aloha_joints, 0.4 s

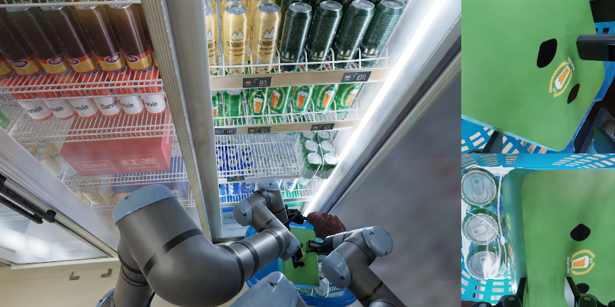R joints 34 -102 146 -127 -73 133, 319 -309 -46, 17 26 -95, 15 95 28, 41. L joints 39 -61 109 -122 -132 8, 284 -211 -61, -65 -26 -71, -54 -50 68, 88. Camera 73 2 890, 60 0 -80, -1 -100 0
[0.684, -1.067, 1.907, -2.126, -2.300, 0.142, 1.00, 0.595, -1.785, 2.552, -2.221, -1.281, 2.316, 0.47]

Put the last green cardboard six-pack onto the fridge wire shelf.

[0.658, -1.053, 1.888, -2.169, -2.321, 0.111, 1.00, 0.574, -1.764, 2.545, -2.221, -1.288, 2.294, 0.46]
